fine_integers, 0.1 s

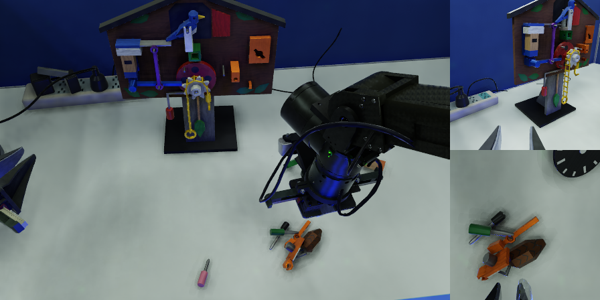R 298 -144 93, 15 4 -99, 17 -99 -2, 11. L 363 272 187, 79 -60 9, -60 -80 -1, 20. Camera -43 22 618, 68 -6 -73, -9 -100 0
29812,-14385,9316,-30943,-2579,-2325,1126,36254,27173,18707,17575,-5984,19227,2049

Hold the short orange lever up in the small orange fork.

30668,-14440,8579,-30974,1642,-1553,1030,36255,27163,18708,17571,-5996,19222,1920
